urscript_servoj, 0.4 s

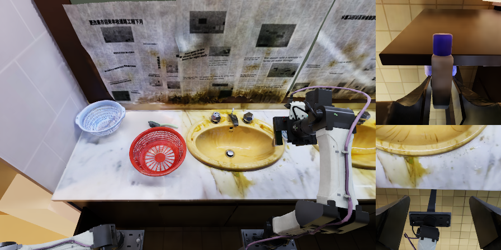R joints -11 85 110 -87 -6 -10, 276 -352 306, 48 2 -88, 2 -100 -1, 87. L joints 112 148 52 22 6 20, -109 598 -238, 0 28 -96, 100 2 1, 28. Camera -129 30 888, 65 -1 -76, -1 -100 1
servoj([-0.1914, 1.4828, 1.9133, -1.5102, -0.1074, -0.1807]) # right
rq_move(0) # right
servoj([1.9498, 2.5903, 0.9024, 0.3797, 0.1100, 0.3441]) # left
rq_move(174) # left

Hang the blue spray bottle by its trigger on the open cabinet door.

servoj([1.9591, 2.6490, 0.8685, 0.5238, 0.1141, 0.3522]) # left
rq_move(255) # left
